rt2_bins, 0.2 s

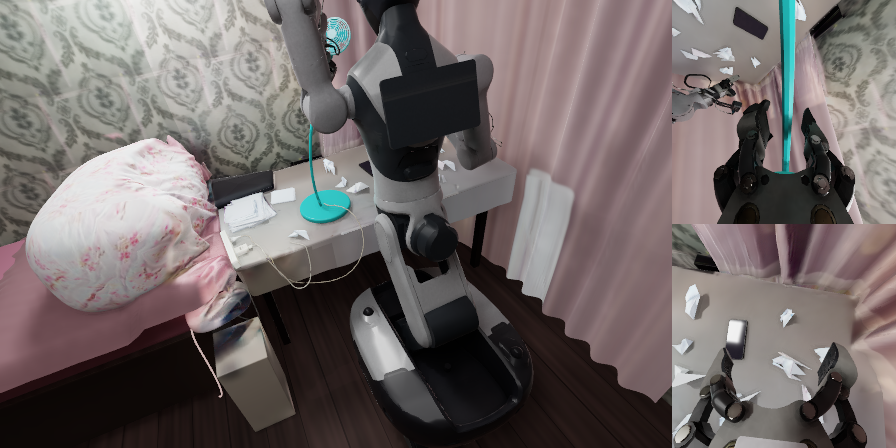R 454 -249 234, 80 10 -59, 14 -99 2, 121. L 382 111 524, 49 -25 -84, 70 69 20, 41. Camera -968 505 915, 76 -18 -62, -34 -93 -14

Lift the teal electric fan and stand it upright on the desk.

0 128 128 128 128 128 128 0 116 136 142 128 130 128 125
